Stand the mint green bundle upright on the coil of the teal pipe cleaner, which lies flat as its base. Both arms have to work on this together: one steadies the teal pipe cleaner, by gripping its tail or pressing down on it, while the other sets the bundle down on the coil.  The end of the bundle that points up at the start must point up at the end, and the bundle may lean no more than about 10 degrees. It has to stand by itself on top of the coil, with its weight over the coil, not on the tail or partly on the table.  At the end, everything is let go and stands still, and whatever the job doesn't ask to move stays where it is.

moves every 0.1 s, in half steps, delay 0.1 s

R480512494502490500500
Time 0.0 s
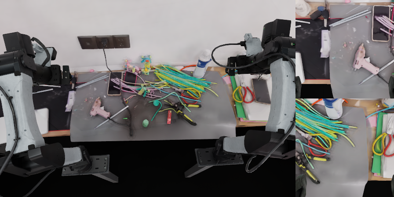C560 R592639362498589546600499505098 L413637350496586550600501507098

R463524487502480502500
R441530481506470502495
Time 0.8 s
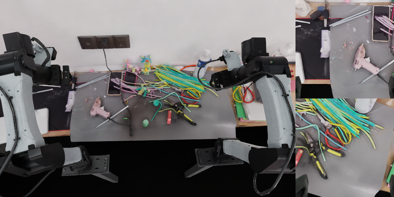C560 R575651356484589543595501532094 L413637350496586550600501507098

R426528478509462509493
R432526478507464509500
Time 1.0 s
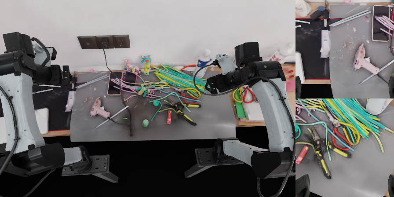C560 R570655355479588543591502541089 L413637350496586550600501507098

R430528476507464509495
R426530476507462509495
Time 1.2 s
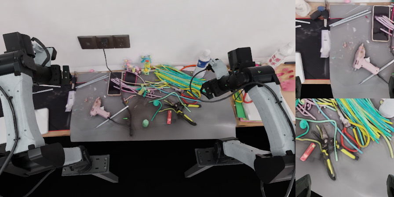C560 R565658353474587541587503549086 L413637350496586550600501507098

R432528476507464507500
R432526474507464509500
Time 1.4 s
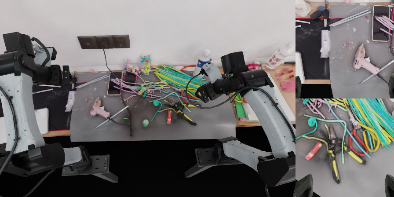C560 R559661351469587539582503558083 L413637350496586550600501507098

R428528474507464509500
R434526475505466508500
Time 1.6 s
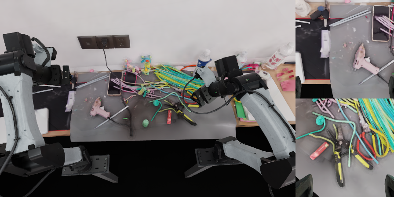C560 R554665349464586537576503565083 L413637350496586550600501507098

R434528475505464508493
R430530474505462508493
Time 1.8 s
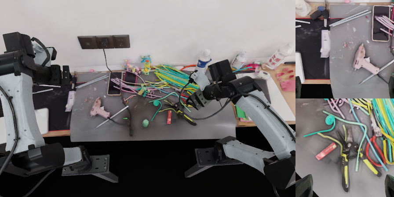C560 R549668348460585535570504572082 L413637350496586550600501507098

R434528473505464508500
R432532472504464506500
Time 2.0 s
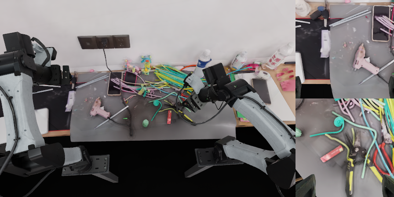C560 R542672345455583531560503580077 L413637350496586550600501507098

R428536472504462506500
R434536473502466506500
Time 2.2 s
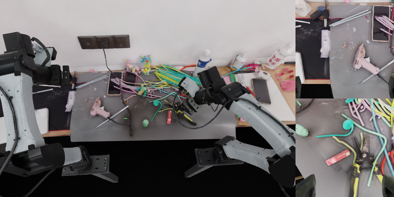C560 R538674344452583529555503584077 L413637350496586550600501507098

R434536471502464506493
R430536470502462506493
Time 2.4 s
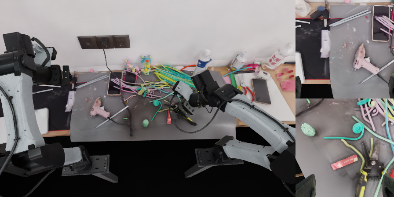C560 R533677342449582525547503588075 L413637350496586550600501507098

R436534473502464506500
R434538471502464506500
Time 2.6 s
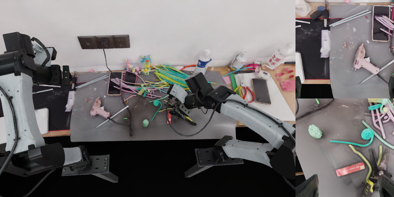C560 R527681340446581521539502592071 L413637350496586550600501507098

R430538468502460506500
R436536469502462506500
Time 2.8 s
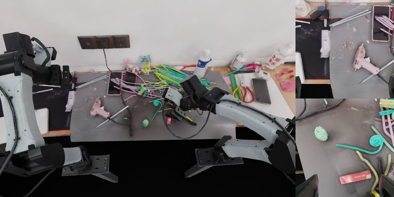C560 R522684339443580517531502595071 L413637350496586550600501507098

R442534469500466506492
R448526472502468506492
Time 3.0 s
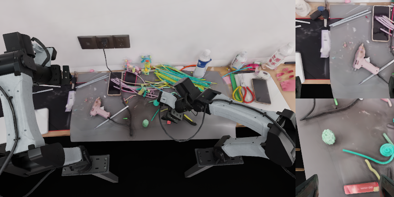C560 R517688337441580512522502598069 L413637350496586550600501507098

R452522472502472506500
R460518475500474506500
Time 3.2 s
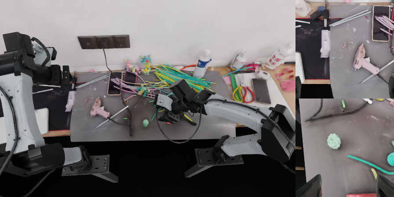C560 R514690335440580508515501599063 L413637350496586550600501507098

R468514479500478504500
R471510484500482504500
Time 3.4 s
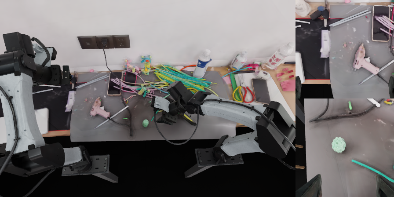C560 R511692334439579505510501600063 L413637350496586550600501507098

R471504486502484506500
R471500488501486508500
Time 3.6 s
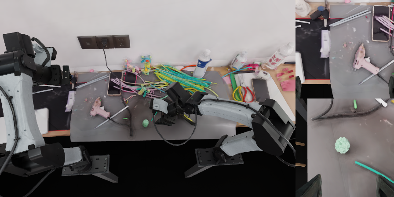C560 R510694333440580503506501600063 L413637350496586550600501507098

R473500488502486506500
R475502488500486506500
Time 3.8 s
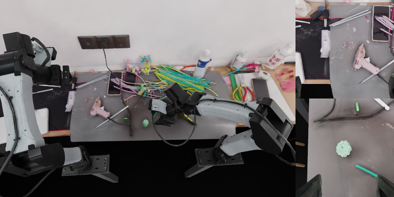C560 R508695333439579502504501600063 L413637350496586550600501507098

R473500490500486506500
R477494492502488506500
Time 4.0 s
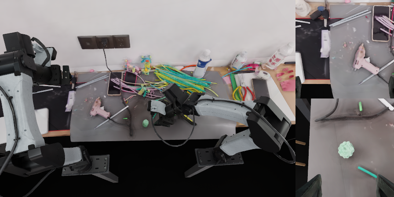C560 R508696332439579500502501600063 L413637350496586550600501507098

R478488494502492506500
R480484496501494508500
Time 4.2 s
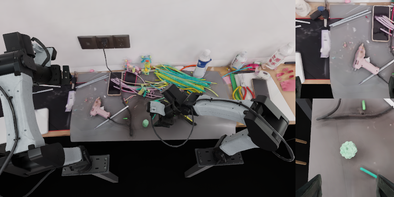C560 R507697331440580499500502600063 L413637350496586550600501507098

R482484499501494508500
R482484499501494508500
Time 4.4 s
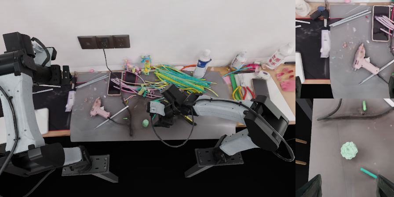C560 R507697331440580499500502600063 L413637350496586550600501507098

R482484499501494508500
R484486499502496506500
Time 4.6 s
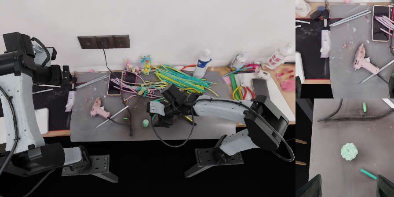C560 R507697331439579498499501600063 L413637350496586550600501507098

R488488501
R492488503
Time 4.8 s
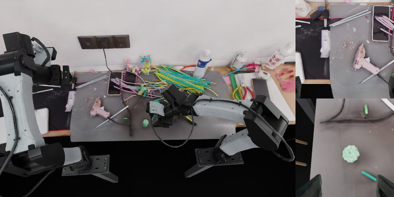C560 R506696330438579497498502600063 L413637350496586550600501507098

R494490504
R496494504
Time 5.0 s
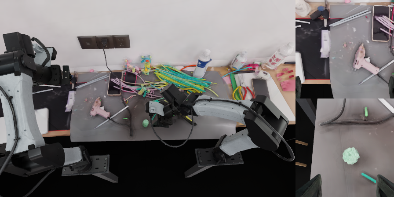C560 R505696331438578497497501600063 L413637350496586550600501507098

R498496502
hold
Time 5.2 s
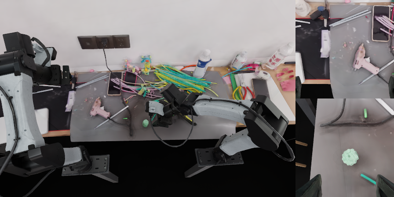C560 R505695331437578497497501600063 L413637350496586550600501507098

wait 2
R486524503
R475544506
